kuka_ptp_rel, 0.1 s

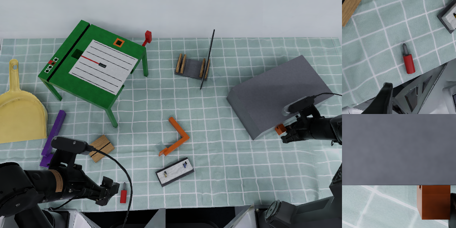R joints -35 96 -39 36 34 -90, 270 -397 41, 30 17 -94, 45 -89 -1, 0. L joints -51 45 -40 -7 66 -34, 91 154 202, 16 -38 -91, -30 -90 32, 99. Camera 0 2 847, 37 -3 -93, -1 -100 3

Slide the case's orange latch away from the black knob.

R: PTP_REL {A1 0.48, A2 -0.63, A3 0.96, A4 0.32, A5 -0.39, A6 -0.09}
L: GRIP(99.1)
